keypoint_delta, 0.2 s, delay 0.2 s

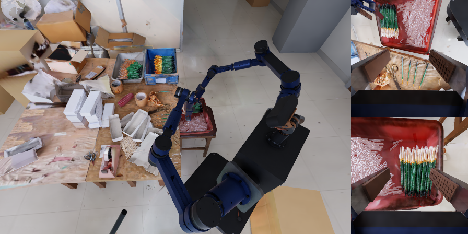R 152 1144 1036, -35 94 -1, -3 0 100, 74. L 70 988 768, -5 93 37, 13 38 -92, 74. Camera 1077, -1 80 60, 100 1 0

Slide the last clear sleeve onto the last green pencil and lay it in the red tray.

done
